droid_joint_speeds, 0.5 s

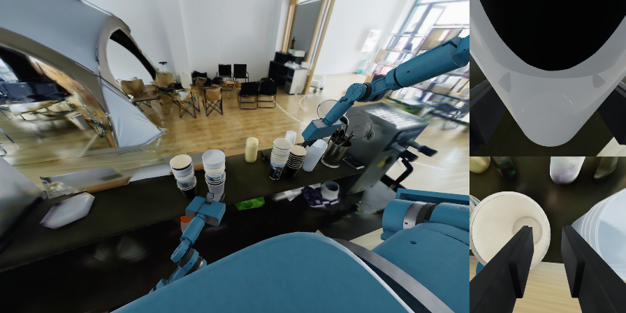R joints 49 45 85 86 -33 29 -11, 483 -606 206, 34 1 -94, -5 -100 -3, 23. L joints -88 -109 151 -85 49 33 -40, 498 -124 36, 74 -63 -25, -65 -76 1, 63. Torso joints 418. Base. Head -23 40. Camera 54 -24 645, 70 -31 -64, -39 -92 1

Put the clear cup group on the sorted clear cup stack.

[0.05, 0.01, 0.00, -0.02, 0.01, 0.06, 0.00, 0.66, 0.00, 0.00, 0.00, 0.00, 0.00, 0.00, 0.00, 0.17, 0.000, 0.000, 0.000, 0.000, 0.00, 0.00]
